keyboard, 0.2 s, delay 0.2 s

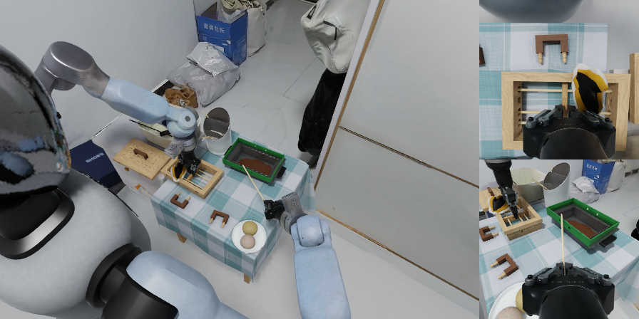R 86 904 532, -32 64 70, 91 -1 42, 3. L -196 977 701, -1 100 0, -85 -1 53, 10. Camera 1001, 0 78 62, 100 0 0

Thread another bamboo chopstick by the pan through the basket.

R> a5 f18 s2 q8 x3 L> x10
